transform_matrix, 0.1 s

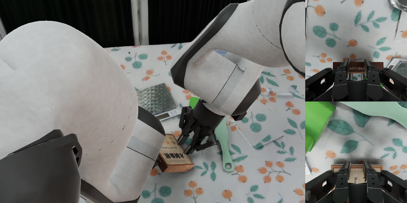R 357 -101 34, -16 42 -89, -92 -39 -1, 26. L 308 3 89, 21 -40 -89, 91 42 3, 30. Camera -120 40 858, 61 -6 -79, -11 -99 0
right matrix: 0.359 -0.919 -0.164 0.357 -0.820 -0.395 0.415 -0.101 -0.446 -0.014 -0.895 0.034; gripper: 0.026
left matrix: -0.360 0.909 0.210 0.308 0.816 0.416 -0.402 0.003 -0.453 0.026 -0.891 0.089; gripper: 0.030

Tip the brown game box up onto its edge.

right matrix: 0.346 -0.916 -0.205 0.355 -0.791 -0.402 0.461 -0.108 -0.504 0.003 -0.863 0.030; gripper: 0.025
left matrix: -0.356 0.913 0.198 0.319 0.803 0.407 -0.436 -0.043 -0.479 0.004 -0.878 0.113
